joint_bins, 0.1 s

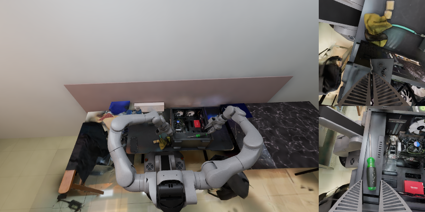R joints 52 -69 -159 -77 39 16 74, 456 -410 292, -3 35 -94, 100 8 0, 38. L joints -28 27 116 -107 69 -48 -6, 458 -69 261, 14 -35 -93, 93 36 0, 2. Camera -103 38 1414, 62 0 -78, -3 -100 -2

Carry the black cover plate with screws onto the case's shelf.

128 128 128 128 128 128 128 85 130 119 127 136 145 129 147 0
